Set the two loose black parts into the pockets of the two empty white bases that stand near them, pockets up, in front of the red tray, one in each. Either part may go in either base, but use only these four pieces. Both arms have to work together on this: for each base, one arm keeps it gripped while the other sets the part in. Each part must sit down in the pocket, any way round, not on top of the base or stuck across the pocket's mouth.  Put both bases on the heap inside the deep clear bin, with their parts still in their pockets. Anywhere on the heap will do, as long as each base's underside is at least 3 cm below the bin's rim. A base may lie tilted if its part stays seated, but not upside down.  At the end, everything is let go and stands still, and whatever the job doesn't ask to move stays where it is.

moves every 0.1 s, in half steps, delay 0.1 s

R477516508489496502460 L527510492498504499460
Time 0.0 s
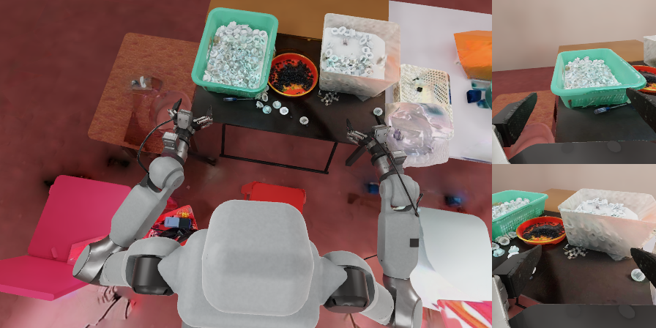C570 R605738384486528595599497515101e617750228 L464734395521525595598501478101e395750257

R451532517476490503460 L555520485498510499460
R462516515486492500460e548462529 L544514487500508497460e480480515
R470514515488494496460e557446523 L545512488500508500476e475476522
R461534514479492495460 L557518484500508503488
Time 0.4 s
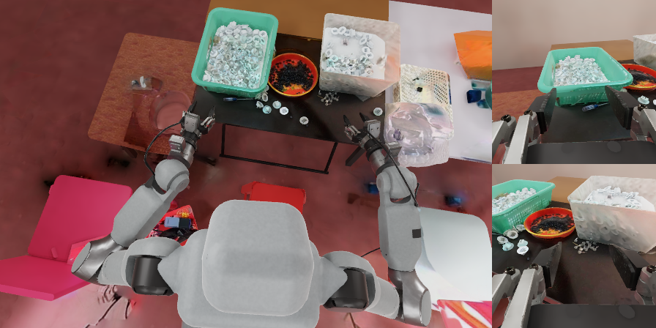C570 R598742387482538591598500519053e623745233 L472737393525525593597499474055e395749258

R453532516479488495470 L568522479500510500500
R456530518480488493486e568408553 L568522479498512499500e498496523
R459534517479490492495e561402562 L570520480498512499500e497494529
R459532517480490491500 L569524482499512502500
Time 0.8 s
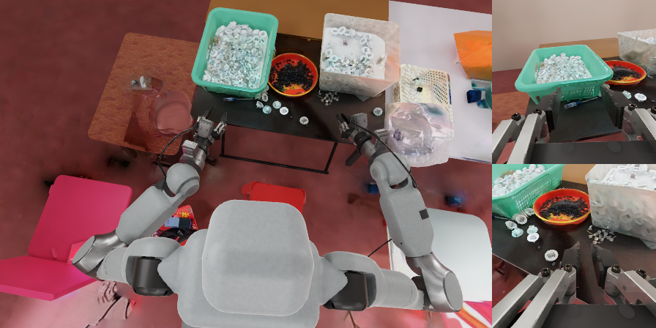C570 R588750390477554581596501527017e636728243 L487742389533525591594500466048e395749262

R475520512489494495500 L542516488500508500500
R474518513489494495500e520444548 L542516488500506500500
R464528514480492493500e525420569 L556520486499508502500e509504526
R461526517480492491500 L571526479497512500500e510504531
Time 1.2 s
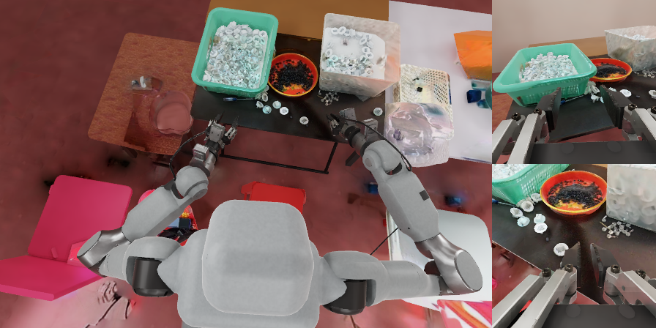C570 R580755393474564573595501533016e642716255 L497746386538526589592500461048e397751266

R478514514490496493500 L542514488500508500500
R478516514490494493500 L542516488500506500500
R465526515481492492500e499426575 L556520486500508500500
R459528520481490489500e492412592 L570526480497512500500e521510527
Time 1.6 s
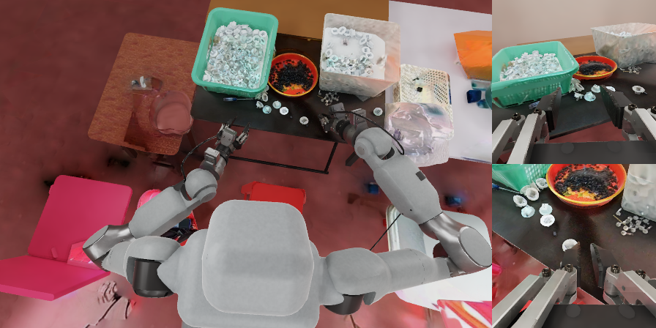C570 R572760395473572564593502537016e643704268 L508749383543526587590500456048e399752270

R480512518489494492500 L542516488499508502500e504498525
R483514517489494492500 L541514490500506500500
R471526517484492491500 L556520486500508500500
R459528517481490489500 L570526480498512499500
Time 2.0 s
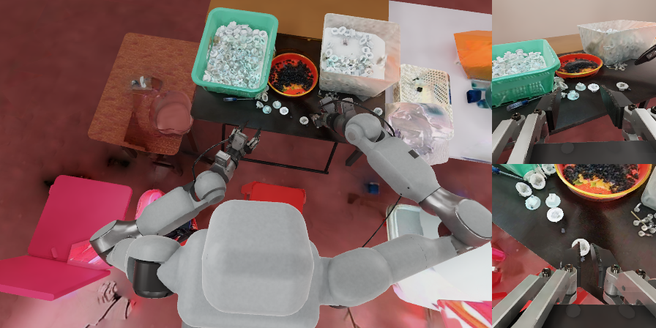C570 R565764398474580554590501543016e640691282 L518752380548527584587500450047e403754274

R484514513489496492500 L542516488499508502500
R489516516491496491500 L540516489499506502500
R478532514485494490500e453436567 L555520487500508500500e519506528
R466534518482490487500e433422585 L569528482500512500500e524506532
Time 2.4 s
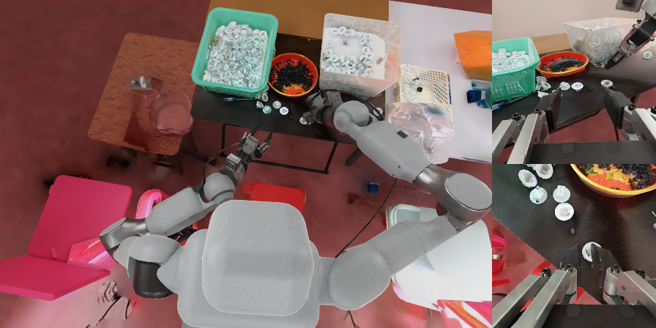C570 R558770400476586544588501547016e633680295 L529756377553527580584500445048e408757277

R490516518490494490500 L541518490499508502500
R500520517490496490500 L542522500499506502500
R492538514484494489500 L554530506500506500500
R484538516484492489500 L561536504500506500500
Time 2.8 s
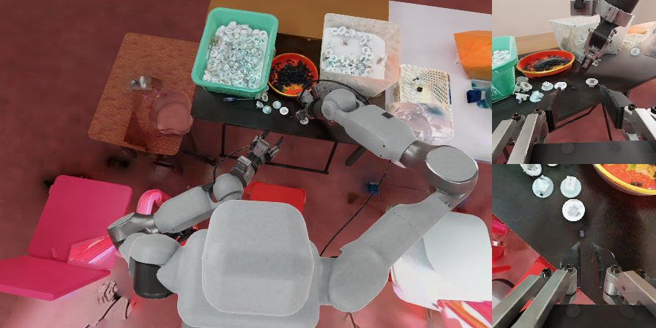C570 R554775402479592533585501552016e622671307 L539761376557527577581500441048e413758281

R501522516491496491500 L537526504
R512508511 L526524511499504502500e514500522
R508502503e474464509 L522524518e513498524
Re469456510 L521522519
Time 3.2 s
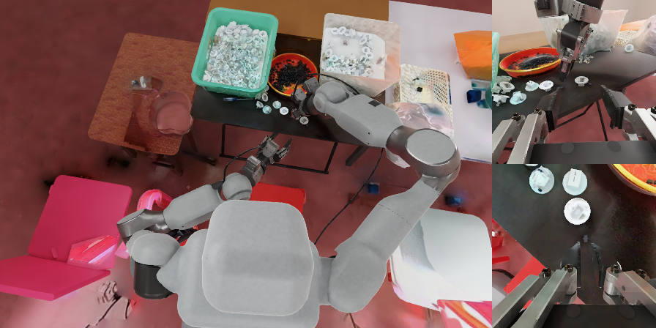C570 R553778404481594529584501554016e614665313 L546766378559528576579500439048e418760285

R508498503 L518518513
R507500500 L515514510
Re475472507 L513512509
Re467464509 L511510508
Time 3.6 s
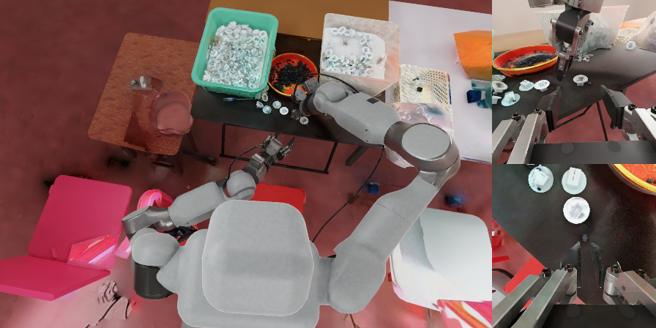C570 R553778404481594529584500554016e610660315 L549769380559528576579500439048e421761287

R506500502 L510510507
R504502501 L510510507
Re474474506 L510510507
Re474474506 L507504505
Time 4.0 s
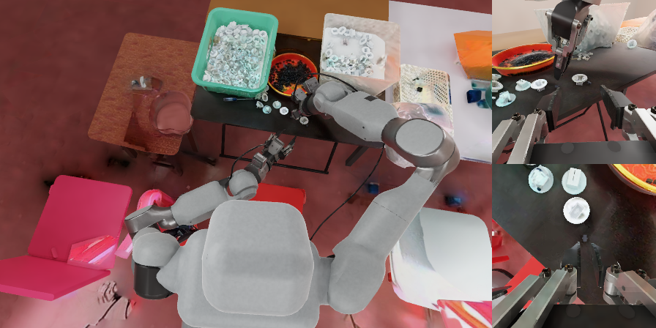C570 R553778404481594529584501554016e606656316 L551771382559528576579500439047e423761287

R509498501 L503502502
R504500501
hold
hold
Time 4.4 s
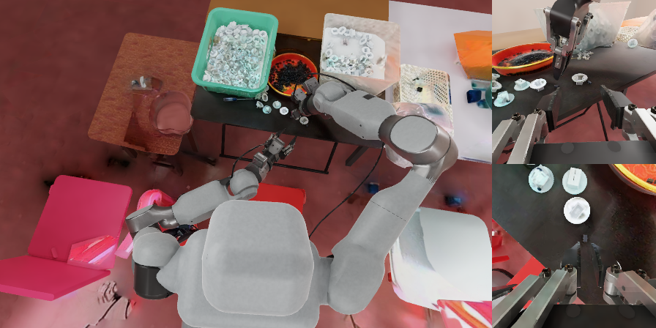C570 R554778404482594529584499554016e603654317 L551771382559528576579500439047e423761288

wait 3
R498516506
R496532512500498500500
R496534509
R497524508e469500517
R498514506e465488515
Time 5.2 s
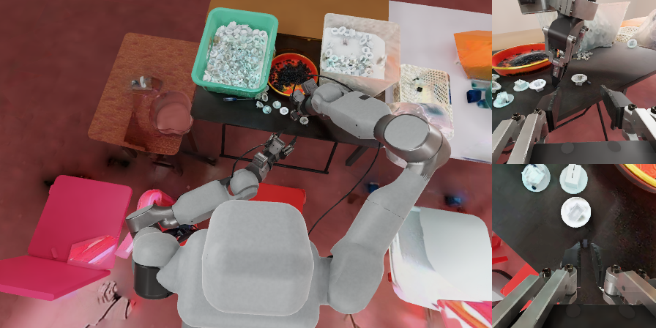C570 R553784406481594529584500554016e601656319 L551771382559528576579500439047e423761288

R503508502
R505504503
hold
R497502500500498500484e484492506
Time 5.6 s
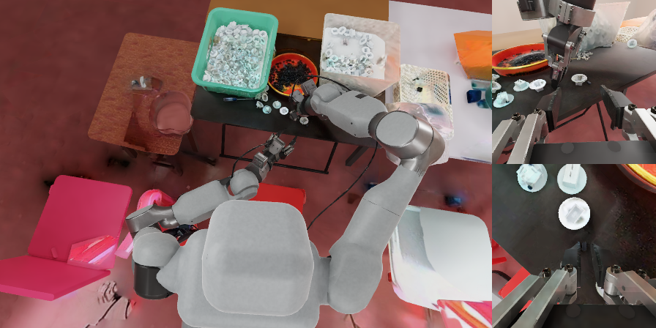C570 R553785407482594529584499554016e597655320 L551771382559528576579500439047e423761288

R498502499500498500484e485492504
R503500500498498499492
hold
hold
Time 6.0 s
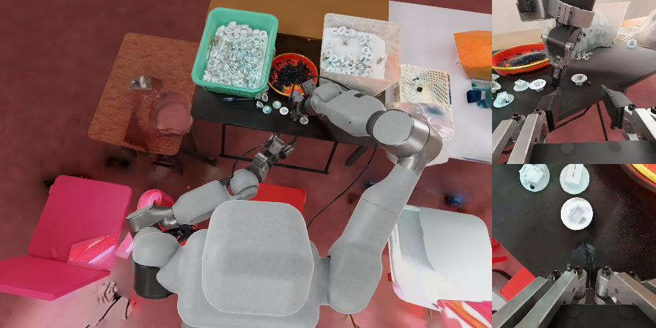C570 R553785407481594528583500555004e596654321 L551771382559528576579500439047e423761288

hold
R501480498500494500497
R502460497500488500497
R508454499503478500497 L513508516
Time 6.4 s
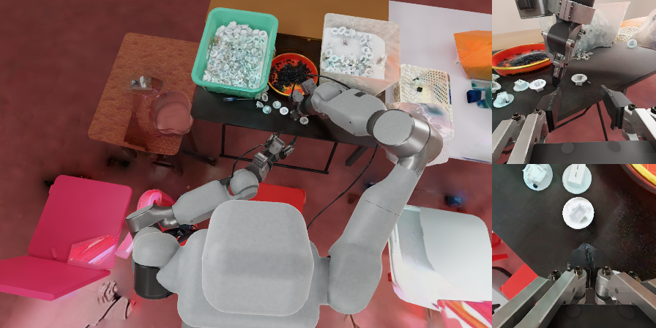C570 R553781406480594527581500559004e596653320 L551771382559528576579500439047e424761289

R514466498501468498497 L526518533
R518480498500468500497e492490497 L535528544
R520486502502472501497 L538534551
R516494501501482498497 L525526537
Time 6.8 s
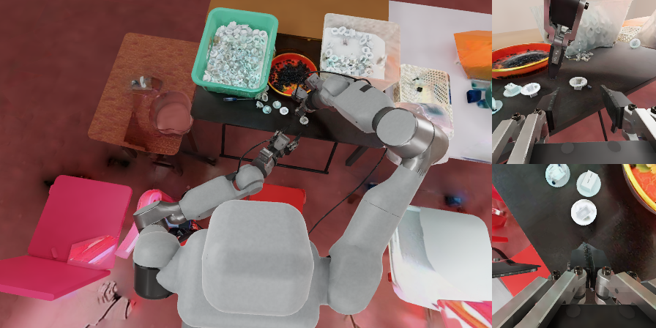C570 R555777405474594522564500577004e595650319 L558775390559528576579500438047e431762292

R513496502501482498497 L524524539
R511498498500474500497 L532528545
R513500499500480500497 L526524536
R514500500500478500497 L518520530
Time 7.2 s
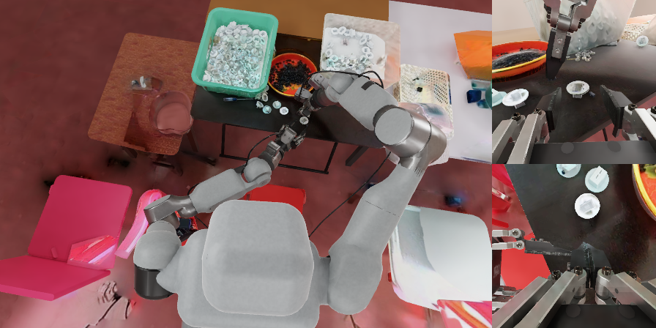C570 R557776404471594518552500585004e595651320 L564780397559528576579500438047e438761297

R514498498502470501497 L518518530e518486530
R520498499503468500497e508522506 L517512524e513484531
R521500498501468498497 L510510521
R516498499502468501497 L505506511500500500460
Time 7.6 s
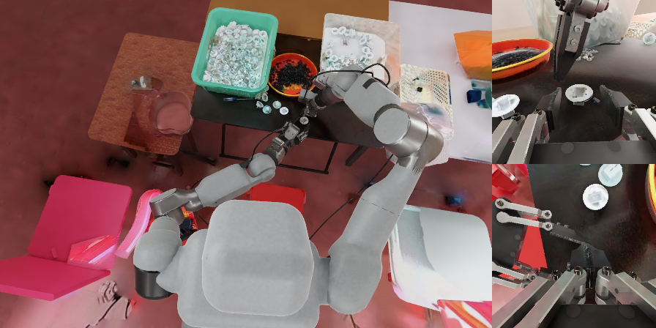C570 R561776402468594510530500595004e595654321 L567782402559528576579501439047e441760301

R517500500500466500497 L500502503500500500460
R518504498500466500497 L497502500500500500465
R518506503502470501497 L497502500500500500468e491490513
R513504502500482500497 L497502500500500500468e491488516
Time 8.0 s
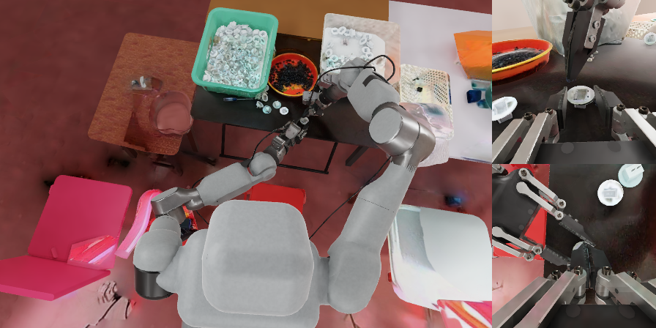C570 R564776401466594502505500600004e594659324 L568782402560527576579500438033e441759303

R508506503501488498497 L496502502499508502468
R504508501502484501497e507524505 L497504500499514502490
R507512497500484500497e508530506 L492502504502516501490
R507512500502486501497 L496502502500516500490
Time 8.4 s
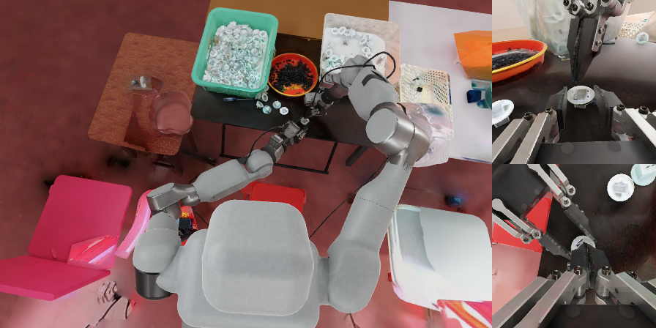C570 R566778401467594498495500600004e594663325 L569782401566527570572500431033e438756306

R502506501502490501497 L492504504499508502490
L494502505499516502490
L498504499500530500490e470464533
L488502511502532501490e468458539
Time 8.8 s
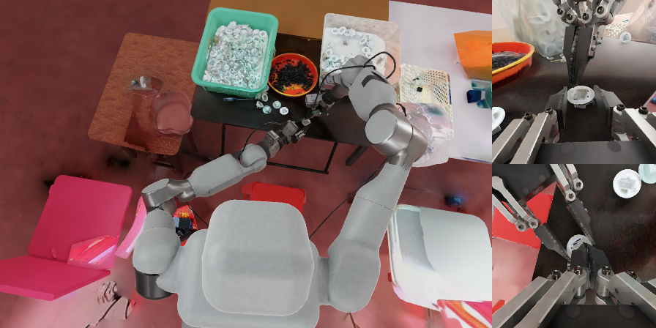C570 R566779401466594497491499600004e594665325 L570782400577527558561499421033e434752310

L489506509500532503490
L491502509500532503490
L490504510500532503490
L489504512502516501490
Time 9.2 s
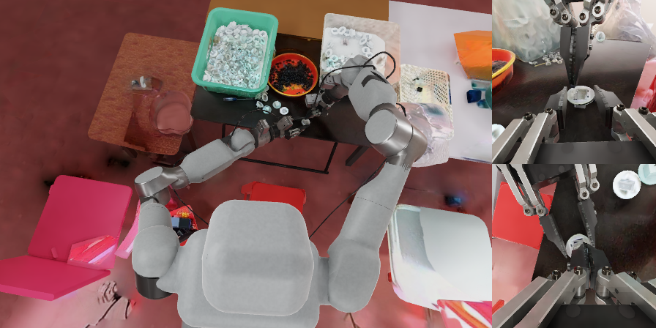C570 R566779401466594497490499600004e594665325 L569782400589527536538500407033e431745316

L491504513
L500504500
hold
hold
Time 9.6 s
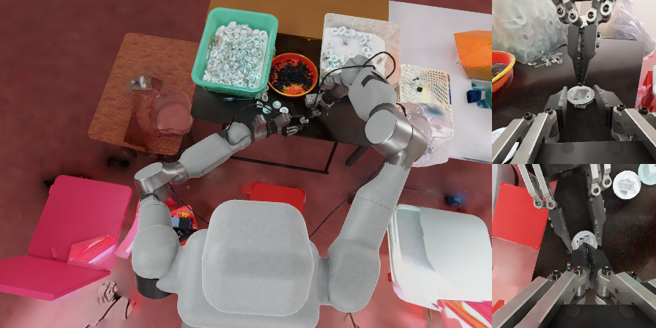C570 R566779401466594497490499600004e594666326 L569782401589527536537501407033e432743318

R499510502
R496522502
R497522500
R497516500
R499510502
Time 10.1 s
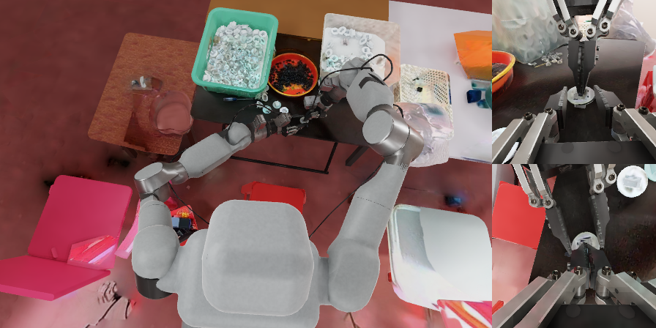C570 R566783401466594497490499600004e594668326 L568782401589527536537501407033e432743318

R499508502
R502504501500500500514
R502500501500500500505
hold
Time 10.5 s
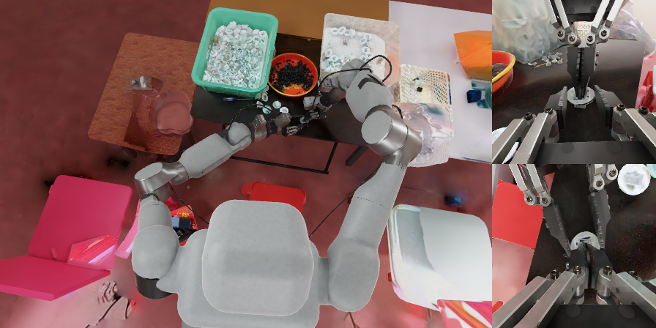C570 R566784401466594497490499599008e594668327 L569782401589527536537501407033e432743318

hold
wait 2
R499486502
R500474500
R501478498499514509500 L500500500499500502515
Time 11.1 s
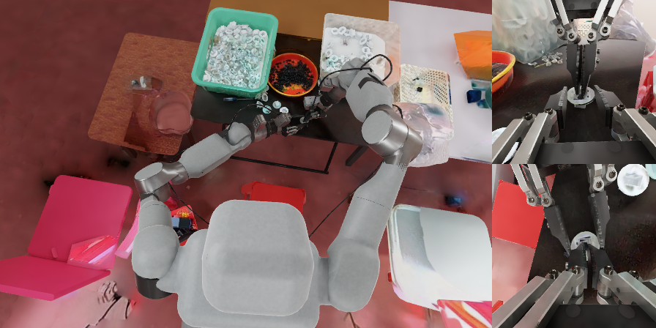C570 R566781401466594497490499599007e595668326 L569782401589527536537501407033e431743318

R502488497499526516500 L500500500499500502515
R509498491499530519500 L483494493500500500512
R501496491501530520500e564502464 L468482487
R502496490502530518500e565502460 L451476483
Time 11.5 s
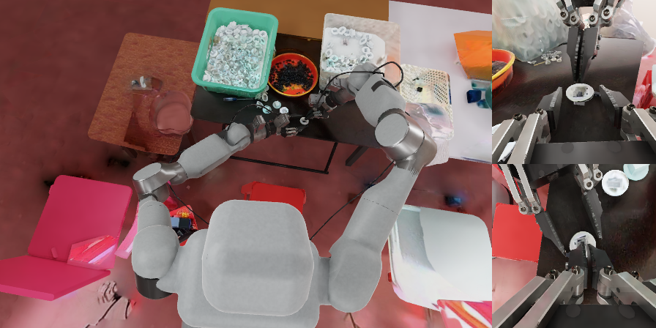C570 R567779401455589506511499599007e603666321 L565782400589528536538500407046e428743317

R500496490502526518500 L452468481
R494496491499514512500 L470476487
R497498493500512507500 L476478488
R498496499501514508500 L475478487
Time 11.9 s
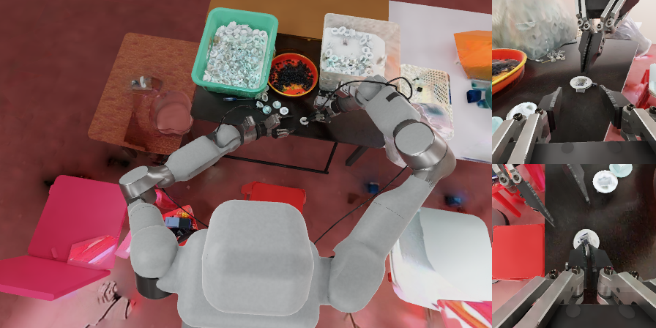C570 R566779400449585513524499597007e611666316 L558778397589528536537500407046e420742314

R502500494501514508500 L470480491
R501500496503510507500 L478482490
R498498496501508506500 L484484491
R498498499499506504500 L487486494
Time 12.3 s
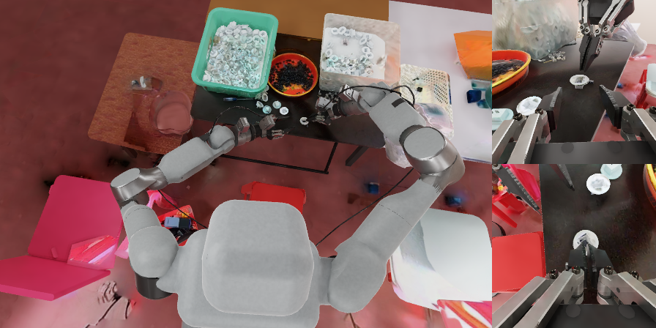C570 R567779400446582519532499595007e616666312 L552776395589528536538500407046e415740312

R501498496503516509500 L494490498
R503498495506526516500 L498492499
R505502486505530518500 L500494500
R499502487506528516500e553518445 L500494500
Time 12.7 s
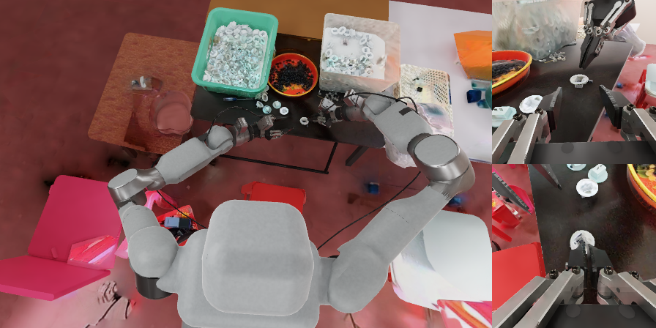C570 R569778400443576531547499588007e622667306 L552776394589528536538500407046e414740311

R495498487509528516540e552522443 L500494500
R496500488510528517540 L502494501
R494502484509526519528 L502494501
R496502488510528517510 L500494500
